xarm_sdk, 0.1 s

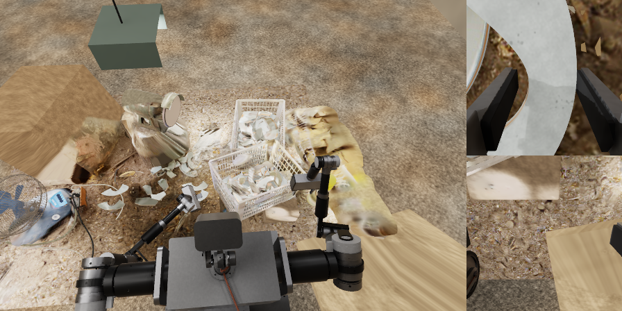R 387 -411 372, -3 1 -100, 0 -100 -1, 82. L 516 159 66, 34 -19 -92, -90 -34 -26, 34. Camera -108 -27 1576, 52 -3 -85, -7 -100 0
right.set_servo_cartesian([386.6, -410.6, 371.9, -179.5, 2.0, 0.3])
right.set_gripper_position(850)
left.set_servo_cartesian([515.6, 158.6, 66.3, -164.3, -16.4, -73.9])
left.set_gripper_position(353)

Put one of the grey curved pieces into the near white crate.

right.set_servo_cartesian([386.5, -410.6, 371.9, -179.5, 2.1, 0.3])
left.set_servo_cartesian([509.0, 172.2, 109.1, -164.9, -16.7, -75.3])
left.set_gripper_position(0)
